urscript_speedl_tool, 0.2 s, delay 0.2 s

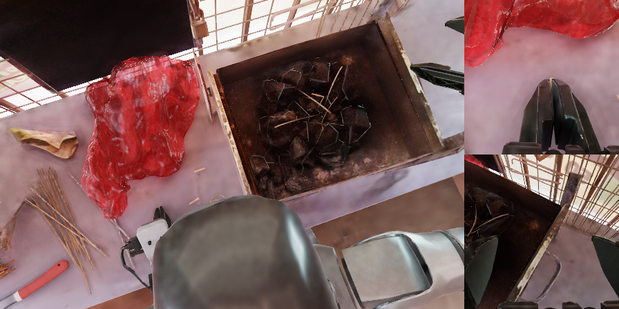R 283 452 236, -61 60 51, 66 4 75, 82. L -137 683 14, -28 50 82, 95 0 32, 1. Camera 691, 0 98 18, 100 0 0

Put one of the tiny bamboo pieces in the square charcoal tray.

speedl(in_tool([0.000, 0.000, 0.000, 0.00, 0.00, 0.00]), a=5) # right
rq_move(0) # right
speedl(in_tool([0.093, -0.002, -0.012, -0.37, 0.11, 0.10]), a=5) # left
rq_move(255) # left
